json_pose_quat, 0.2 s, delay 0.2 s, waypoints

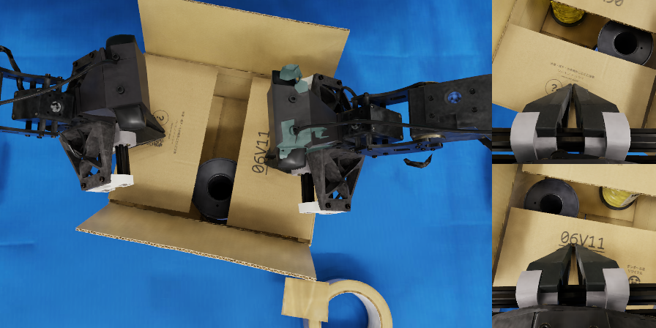R -5 -36 129, -2 60 -80, 100 4 1, 0. L 25 115 130, 8 -59 -80, -99 -16 1, 0. Camera -134 10 681, 21 -2 -98, 1 -100 2
{"right": {"position": [-0.005, -0.036, 0.129], "rotation": [0.225, -0.658, -0.684, -0.222], "gripper": 0.000}, "left": {"position": [0.025, 0.115, 0.130], "rotation": [0.208, 0.723, -0.616, 0.236], "gripper": 0.000}}

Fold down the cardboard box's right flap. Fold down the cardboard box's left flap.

{"right": {"position": [-0.002, -0.035, 0.114], "rotation": [0.232, -0.655, -0.682, -0.230]}, "left": {"position": [0.024, 0.111, 0.117], "rotation": [0.217, 0.717, -0.616, 0.245]}}
